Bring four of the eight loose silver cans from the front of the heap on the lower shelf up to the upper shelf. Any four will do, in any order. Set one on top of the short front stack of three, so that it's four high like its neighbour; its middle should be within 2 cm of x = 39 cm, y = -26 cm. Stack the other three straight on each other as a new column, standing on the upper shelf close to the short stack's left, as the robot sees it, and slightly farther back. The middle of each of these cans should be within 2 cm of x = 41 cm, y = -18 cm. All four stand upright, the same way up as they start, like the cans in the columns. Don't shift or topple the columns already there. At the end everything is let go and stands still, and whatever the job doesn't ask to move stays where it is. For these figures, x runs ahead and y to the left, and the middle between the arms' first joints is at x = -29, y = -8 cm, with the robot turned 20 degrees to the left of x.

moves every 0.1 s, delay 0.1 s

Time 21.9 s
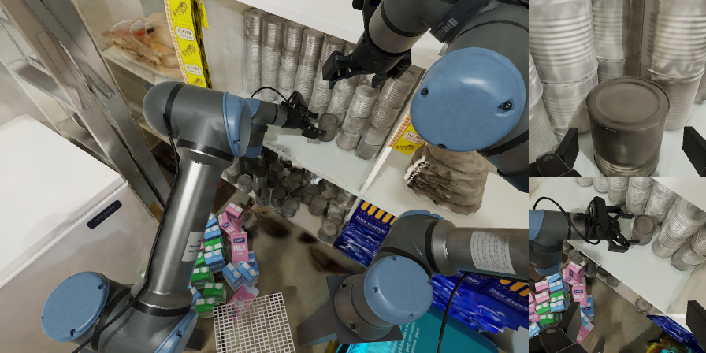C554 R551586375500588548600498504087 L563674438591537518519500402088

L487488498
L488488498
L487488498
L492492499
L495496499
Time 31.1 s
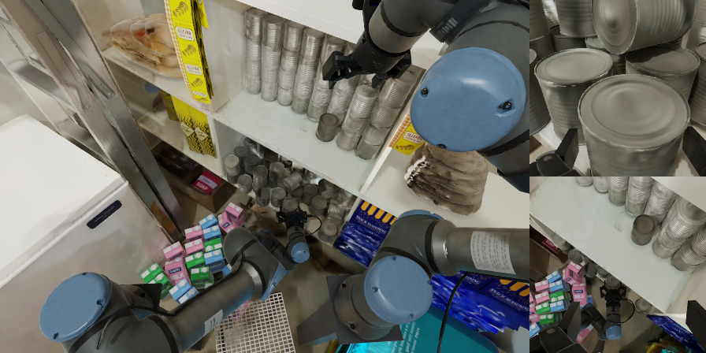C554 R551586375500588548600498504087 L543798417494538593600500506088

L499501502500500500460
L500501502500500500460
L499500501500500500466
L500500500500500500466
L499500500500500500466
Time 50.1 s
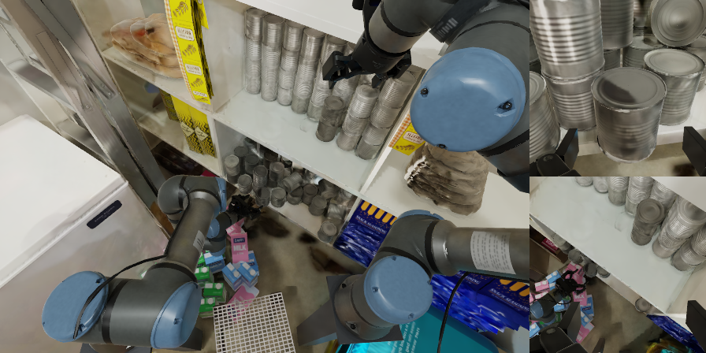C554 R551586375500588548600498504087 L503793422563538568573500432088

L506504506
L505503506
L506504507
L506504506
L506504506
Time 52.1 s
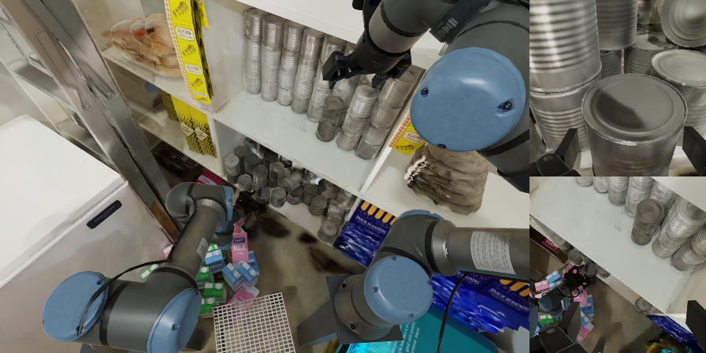C554 R551586375500588548600498504087 L510797430563538568573500432088

L501501501
L502501501
L502501502
L502501502
L501502502
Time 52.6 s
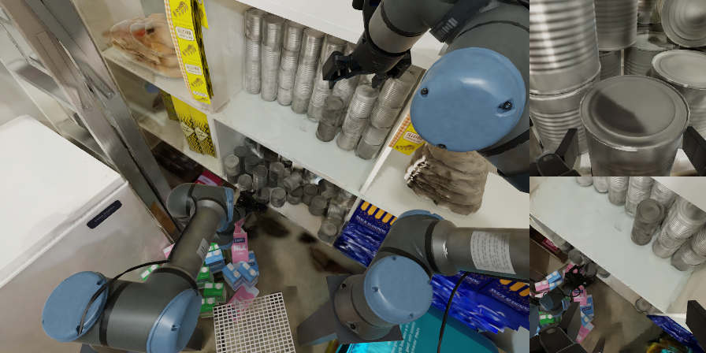C554 R551586375500588548600498504087 L511797431563538568573500432088

L501502501
L501501501500500500460
L501500500500500500460
L501500500500500500460
L501500500500500500466
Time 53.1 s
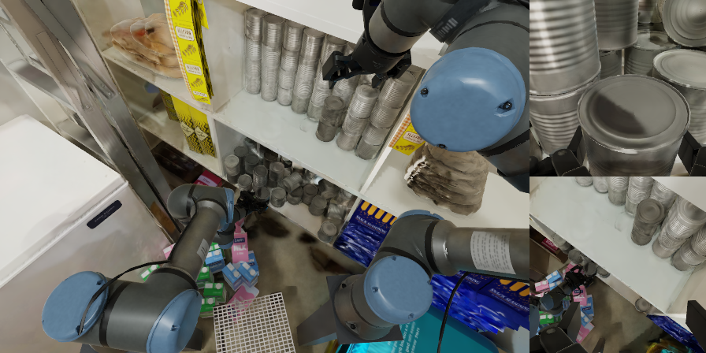C554 R551586375500588548600498504087 L511798431563538568573500432075

L501500500500500500466
L500500500500500500466
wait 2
L497496497
L495492494
L492489492
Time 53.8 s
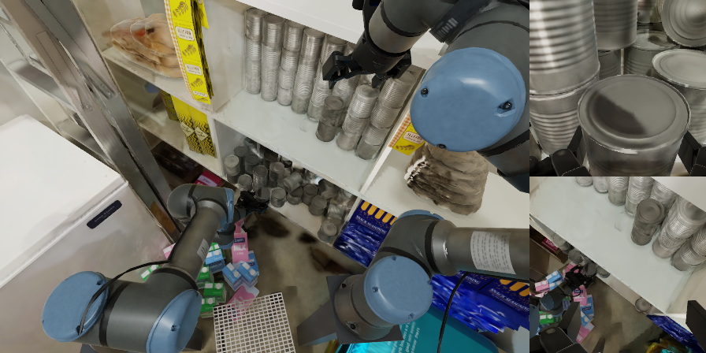C554 R551586375500588548600498504087 L510797429563538567573500432076

L492487493
L491488492
L491488492
L490489493
L491489493
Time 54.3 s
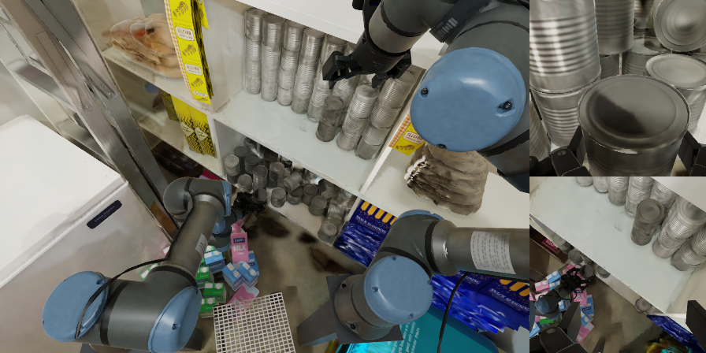C554 R551586375500588548600498504087 L506792425563538568573500432076

L491489492
L491489492
L493492495
L497495499
L500498502
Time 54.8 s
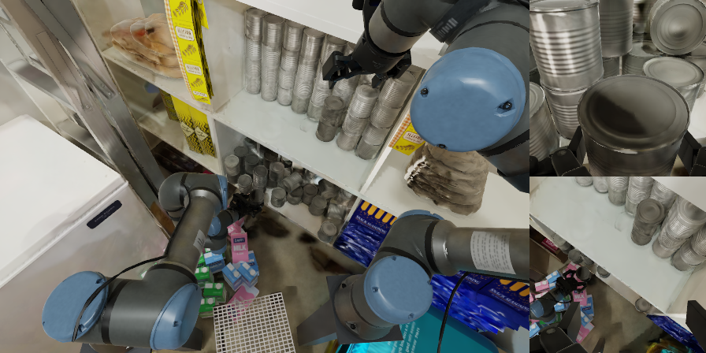C554 R551586375500588548600498504087 L504790423563538568573500432076

L500498502
L500498502
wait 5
L500497501
L499487505500501500490
L497472511500503501490
L495456516499506502490
L493442517499508502490
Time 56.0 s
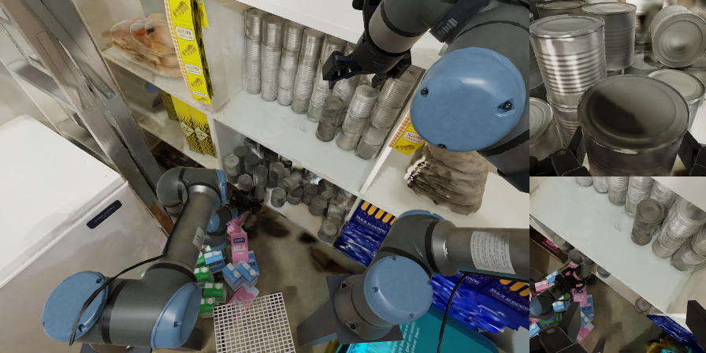C554 R551586375500588548600498504087 L503778427566539564570501428076

L491428514499509501490
L489417509499509501490
L488407501499509500490
L487400492500510500490
L487396482501510498490
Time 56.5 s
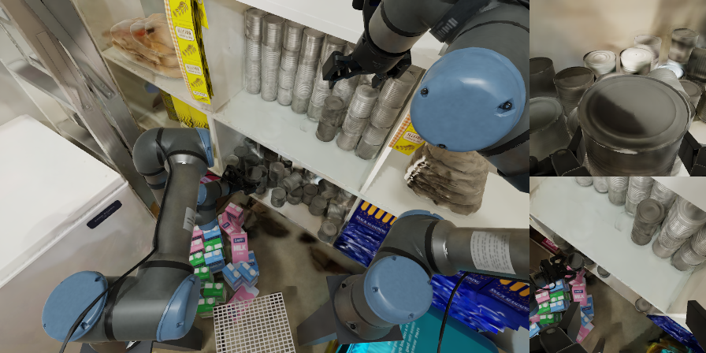C554 R551586375500588548600498504087 L499743429573541555560500420076

L488395474501510498490
L490399465501509497490
L493405459502508497490
L495414457503507496490
L497426458502506496490
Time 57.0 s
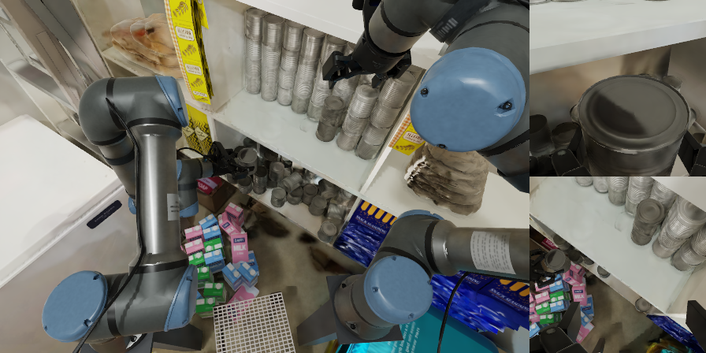C554 R551586375500588548600498504087 L494695411582535544547500412076

L498441462502505496490
L499456469501503497490
L500474480
L500488492
L500498499
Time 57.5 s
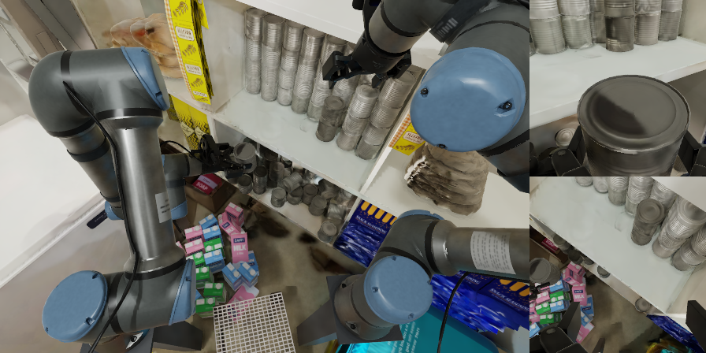C554 R551586375500588548600498504087 L494680401585532542544500410076

hold
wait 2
L503500504500501500490
L511498515500502500490
L526492531499505501490
L543481546499507502490
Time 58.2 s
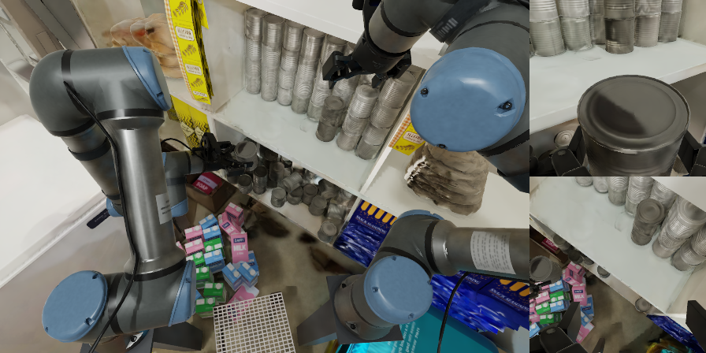C554 R551586375500588548600498504087 L497680406586532540542499409076

L560466555499508503490
L577449557499509503490
L593431552499509503490
L604414540500509502490
L608402523500508502490
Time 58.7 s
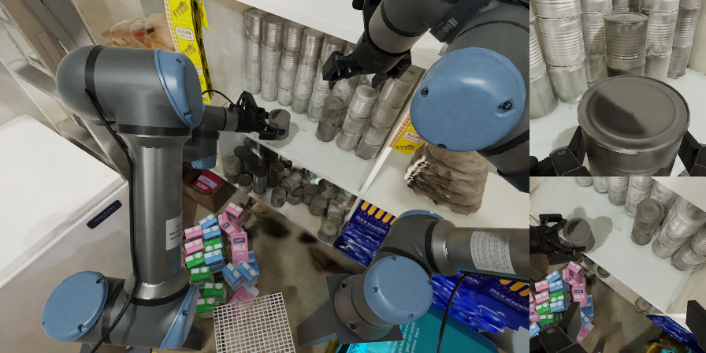C554 R551586375500588548600498504087 L538651429589537526528500404076

L603398507500508501490
L591404493500507501490
L570422487500505500490
L544448488500503500490
L520476494
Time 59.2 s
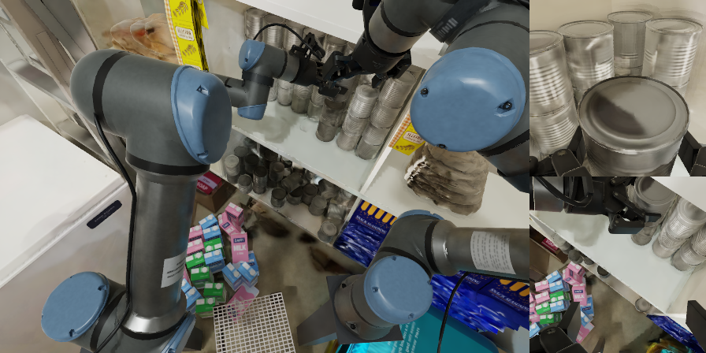C554 R551586375500588548600498504087 L570617427591538518520500402076

L505493498
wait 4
L506500501
L511500502
L515500503
L514501503
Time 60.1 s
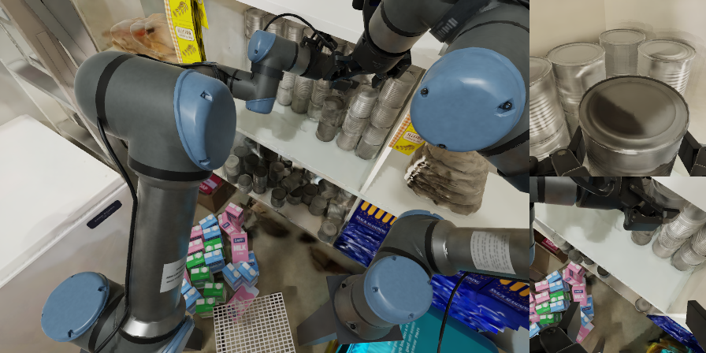C554 R551586375500588548600498504087 L574615427591537518520500402076

L514501503
L514502503
L515502503
L514502503
L510502502
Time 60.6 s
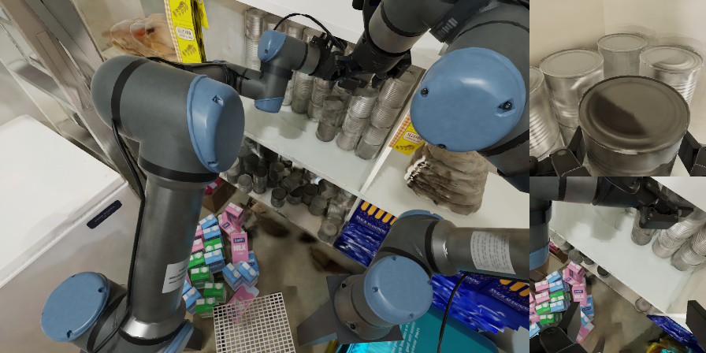C554 R551586375500588548600498504087 L580615428591537518520500402076

L508502502
L509502502
L510502502
L509503502
L508503502
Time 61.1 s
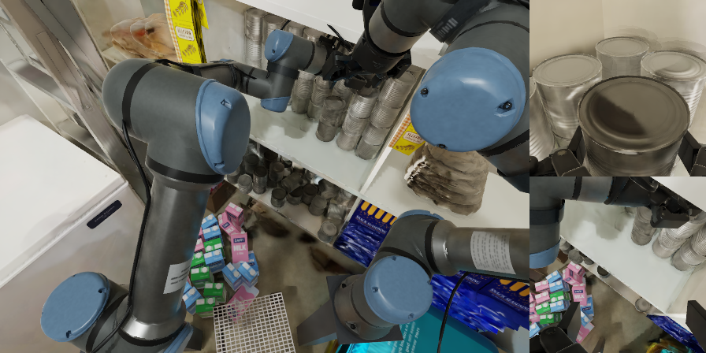C554 R551586375500588548600498504087 L584616428591537518520500402076

L508502502
L507502502
L506503502
L505503502
L505503501
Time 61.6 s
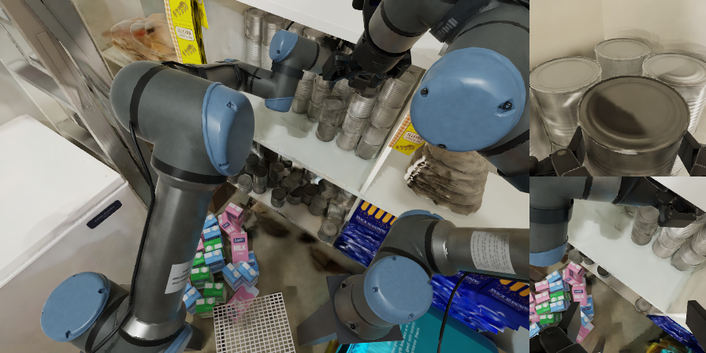C554 R551586375500588548600498504087 L587616429591537518520500402076

L505502501
L505503501
L504503501
L503503501
L503502501
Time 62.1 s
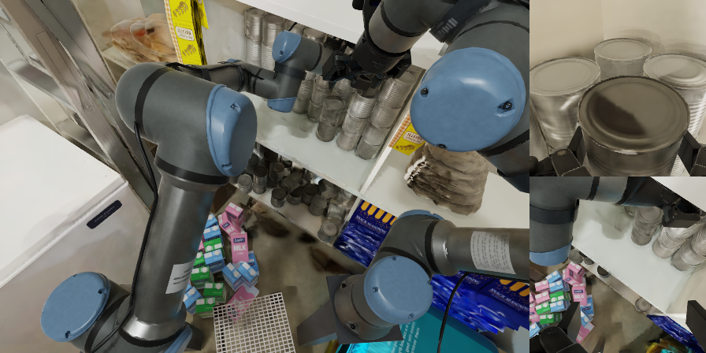C554 R551586375500588548600498504087 L589617429591537518520500402076

L503503501
L503503501
L503504501
L503503501
L502503501
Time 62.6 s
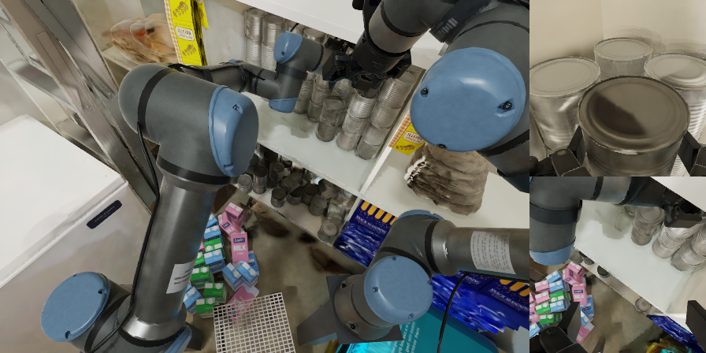C554 R551586375500588548600498504087 L590618429591538518520500402076

L502503501
L502503501
L503503501
L503503500
L502503500
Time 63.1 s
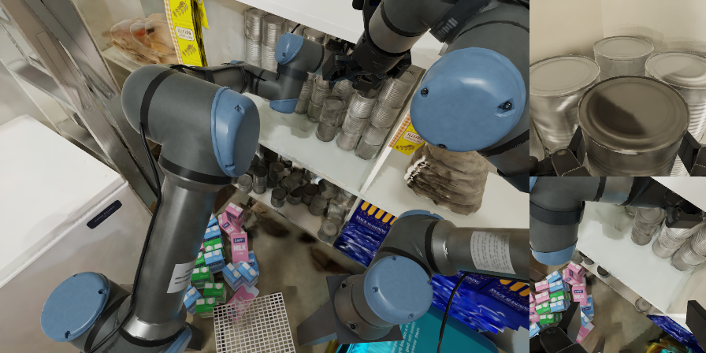C554 R551586375500588548600498504087 L590618430591537518520500402076

L501502500
L500502501
L500502501
hold
hold
L500500500500500500514
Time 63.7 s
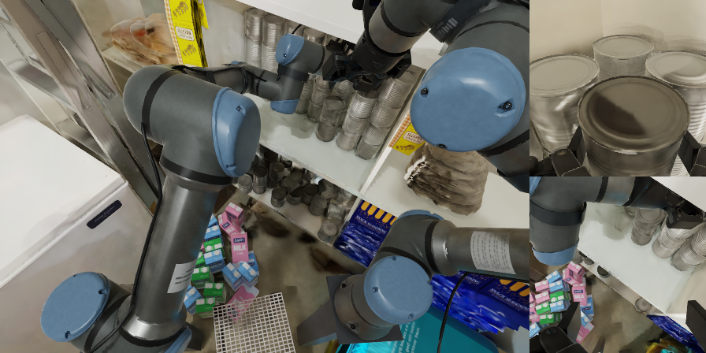C554 R551586375500588548600498504087 L591619430591538518520500402076

L500500500500500500513
L496500499500500500513
L491500498500500500510
L487499497
L486498497
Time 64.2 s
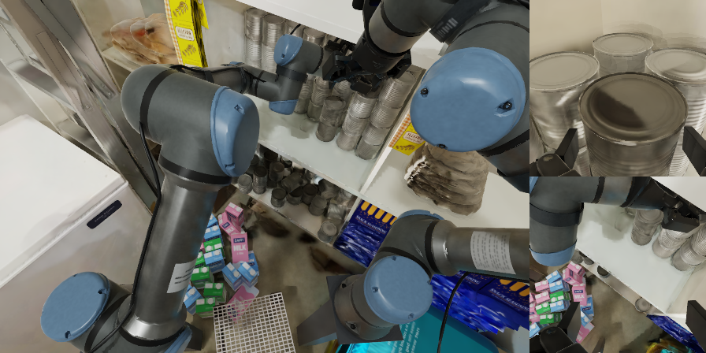C554 R551586375500588548600498504087 L588619429591538518519500402088

L487498497
L488499497
L491498498
L491496498
L489493498
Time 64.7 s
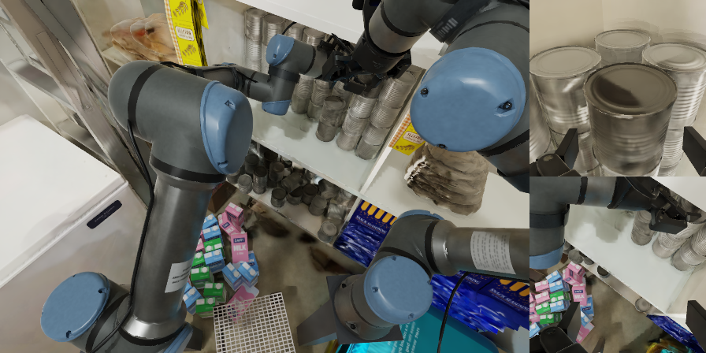C554 R551586375500588548600498504087 L583618428591537518519500402088

L486492497
L486491497
L487491497
L487491497
L491494498
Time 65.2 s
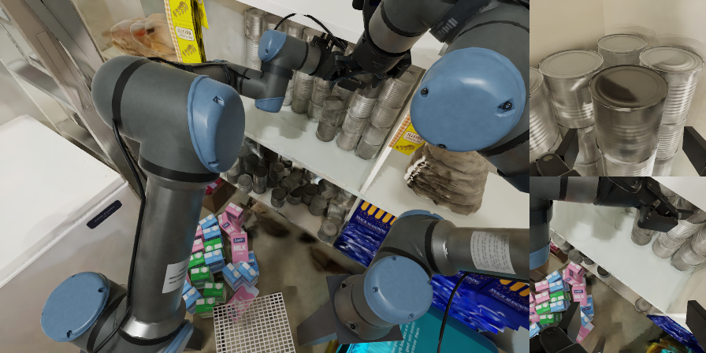C554 R551586375500588548600498504087 L578615427591537518519500402088

L495498499
L499498499
L499498499
L499498499
L499498500
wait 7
L495507501
L483532503
L464568502
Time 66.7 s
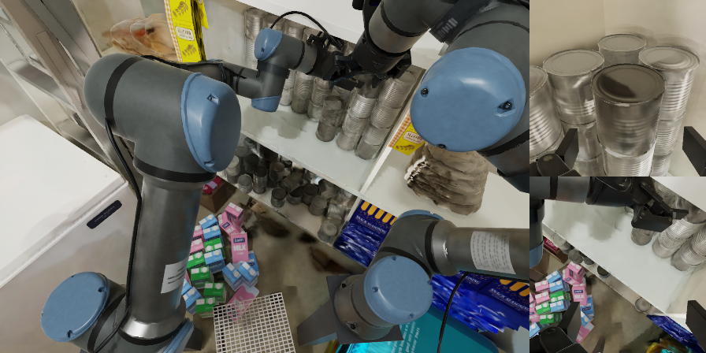C554 R551586375500588548600498504087 L573619428591537518520501402088

L446603496
L431619484
L423622469499500499500
L421614453499500498500
L426597440500500497500
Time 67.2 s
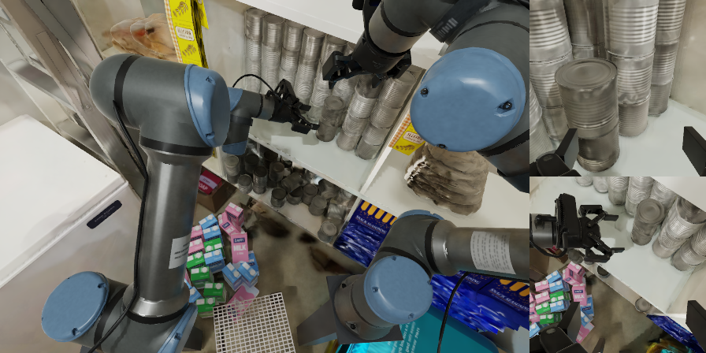C554 R551586375500588548600498504087 L541668417592535518520500402088

L436576433500499497500
L448555436500499497500
L463536446499499497500
L478520465
L492510483
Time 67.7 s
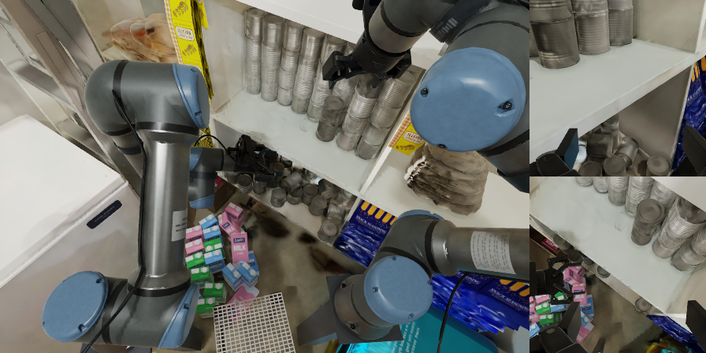C554 R551586375500588548600498504087 L522686395593531520521500402088

L498505495
L501504498
L501504498
L501504498
L501504498
L500503498
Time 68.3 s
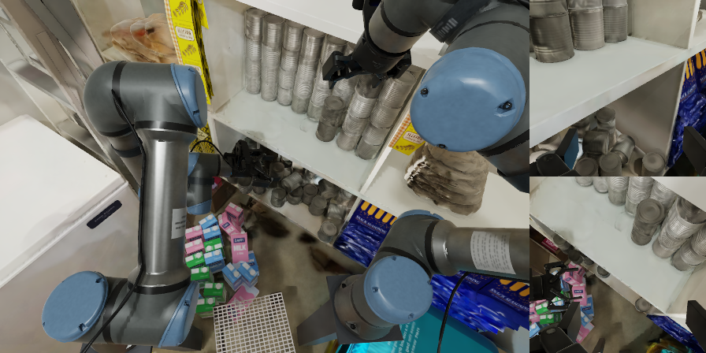C554 R551586375500588548600498504087 L521687394593531520521500402088

L500502499
hold
hold
L500505503
L502519513500497502500
L503540527499495504500
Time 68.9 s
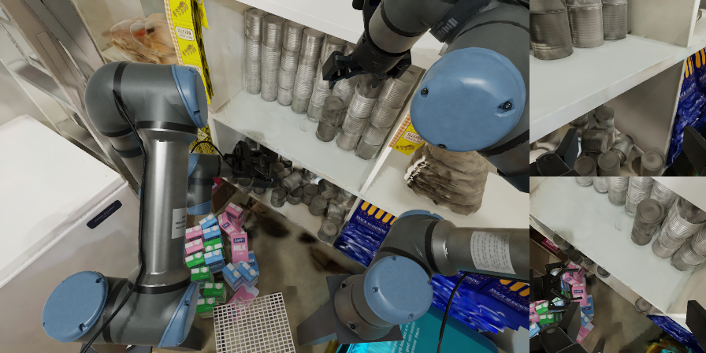C554 R551586375500588548600498504087 L522692396592533521523500403088

L505563539498491506500
L505581546498489507500
L507596548498486507500
L506605547499484507500
L505611541499482505500
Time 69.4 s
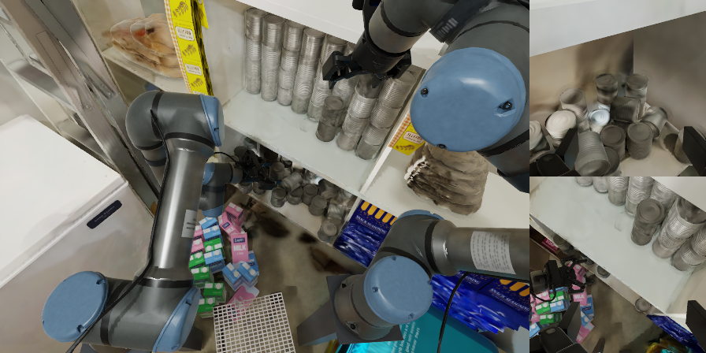C554 R551586375500588548600498504087 L525731417582543538542501409088

L503612532500480503500
L501608521500479501500
L498599508501480499500
L494588498502481497500
L492575490503483496500
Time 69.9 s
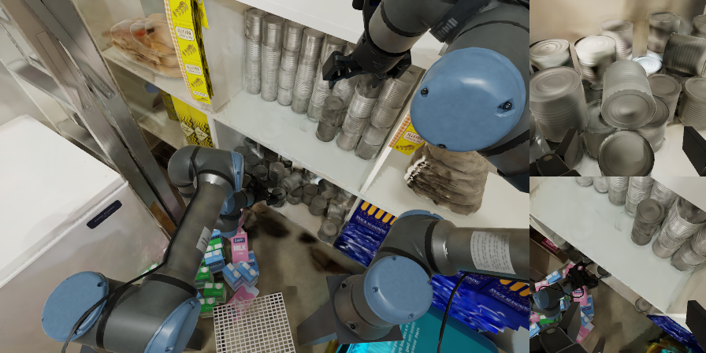C554 R551586375500588548600498504087 L524773424568542560566502424088

L491559486502485496500
L492543486501489496500
L494525490501493497500
L497510495501497499500
L499502498
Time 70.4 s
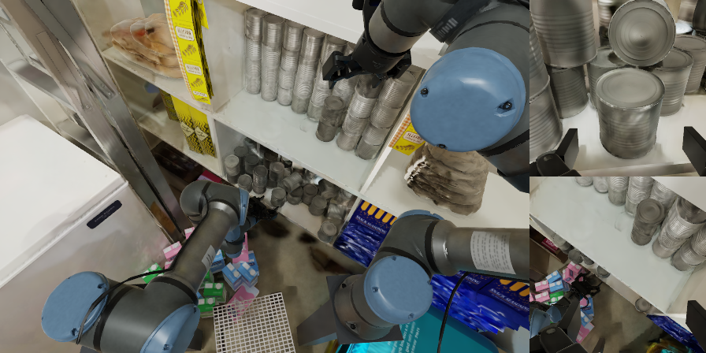C554 R551586375500588548600498504087 L521791419559538571577500436088

hold
hold
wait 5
L504501505
L508504508
L511506511
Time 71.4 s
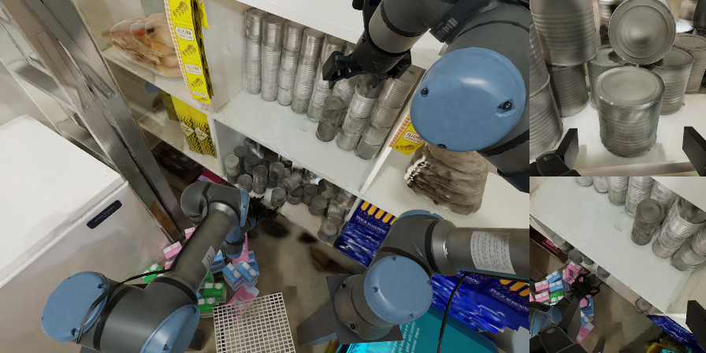C554 R551586375500588548600498504087 L522791420559537571577500436088

L509508509
L506506506
L505506505
L505506504
L505506505
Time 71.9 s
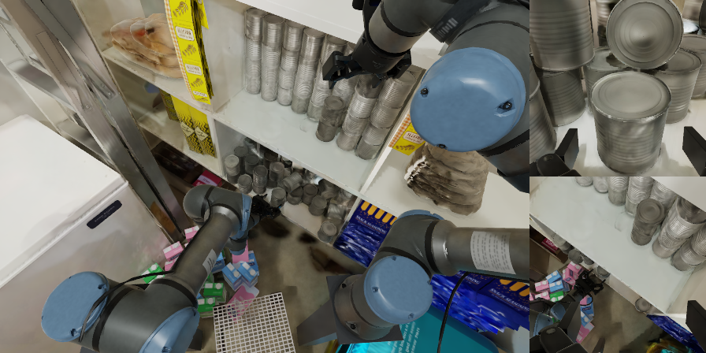C554 R551586375500588548600498504087 L526793424559537571577500436088

L505506505
L505506505
L505506505
L503505503
L503504503
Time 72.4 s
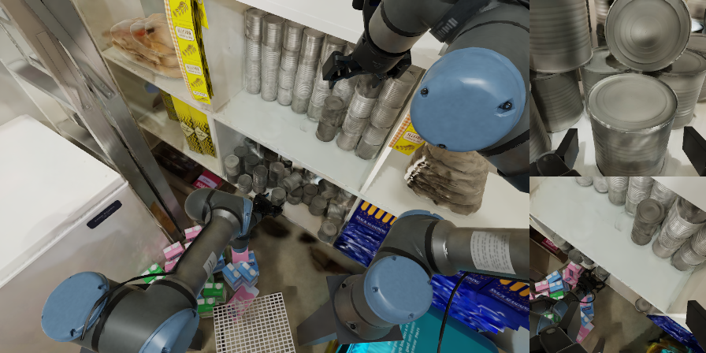C554 R551586375500588548600498504087 L528795427559537571577500436088

L503504502
L503504503
L503505502
L502504502
L502504501
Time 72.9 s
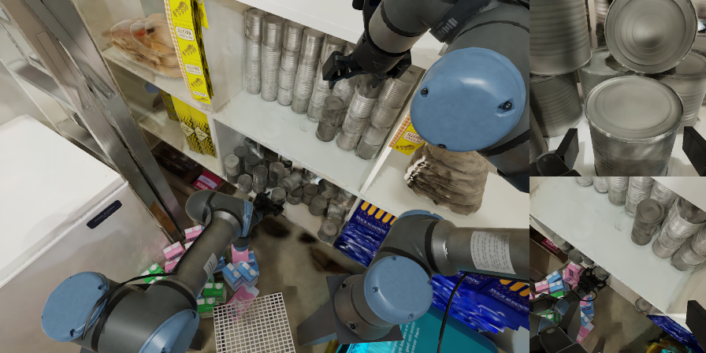C554 R551586375500588548600498504087 L530796429559537571577500436088

L501503500
L501504500
L501504500
L501504501
L501503501
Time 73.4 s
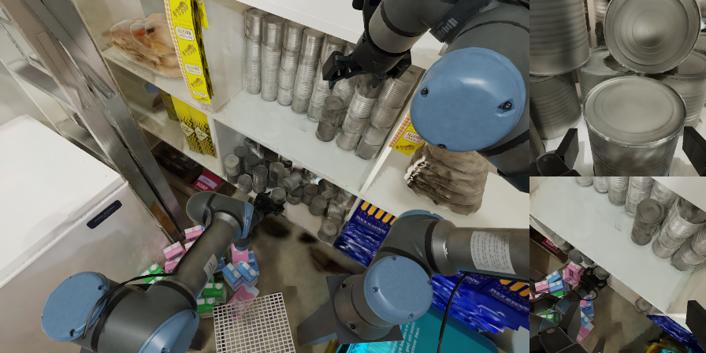C554 R551586375500588548600498504087 L530796430559537571577500436088

L501503500
L502503500
L502504500
L501504501
L501504500
